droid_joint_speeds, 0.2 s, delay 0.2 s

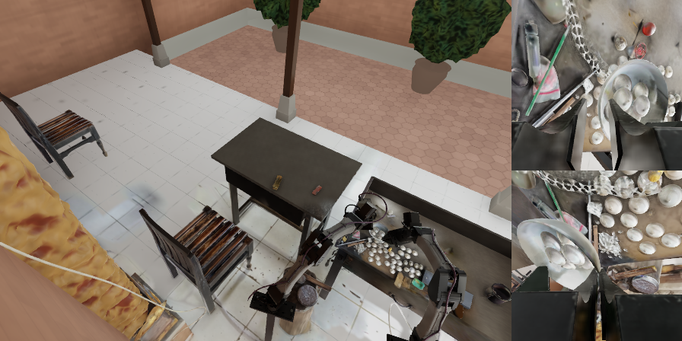R joints 13 112 95 -48 -7 73, 439 -157 128, 39 21 -90, -76 -47 -44, 2. L joints -36 133 120 -27 -3 -39, 492 -71 134, 64 -42 -64, -12 -88 46, 23. Camera -433 259 1379, 66 21 -72, 30 -95 0

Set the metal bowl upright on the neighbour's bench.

[0.00, 0.00, 0.00, 0.00, 0.00, 0.00, 1.00, 0.00, 0.00, 0.00, 0.00, 0.00, 0.00, 0.89]
